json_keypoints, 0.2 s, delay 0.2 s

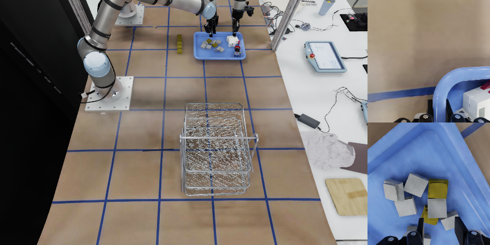R 615 56 77, 19 -15 -97, 57 82 -2, 42. L 775 122 20, -1 -26 -96, -2 -96 26, 16. Camera 430 -1127 988, 0 49 -87, 100 0 -1
{"right": {"points": [592.2, 74.6, 193.2, 597.2, 30.8, 77.5, 632.5, 81.1, 76.3]}, "left": {"points": [776.2, 153.3, 136.2, 774.8, 104.4, 25.1, 775.4, 139.3, 15.6]}}

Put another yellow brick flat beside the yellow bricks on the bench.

{"right": {"points": [582.7, 79.8, 155.5, 599.3, 26.8, 44.7, 635.0, 77.6, 43.2]}, "left": {"points": [776.1, 153.3, 136.1, 774.8, 112.0, 23.0, 775.1, 131.7, 17.6]}}
